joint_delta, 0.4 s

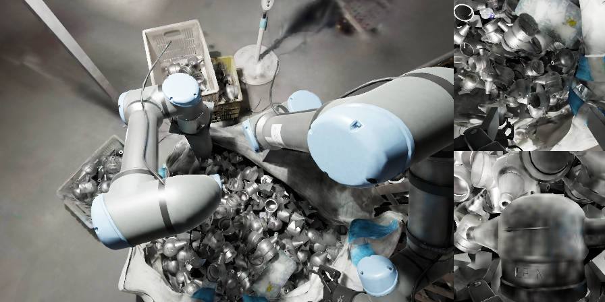R joints -66 -151 -131 9 99 -59, 387 -129 425, -10 12 -99, 98 -14 -12, 81. L joints -54 -115 -107 -64 69 -53, 542 309 728, 1 -43 -90, 100 1 0, 88. Camera 368 6 1542, -28 -5 -96, -16 99 0

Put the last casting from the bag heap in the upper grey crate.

R489549470480499498460 L500500500500500500499
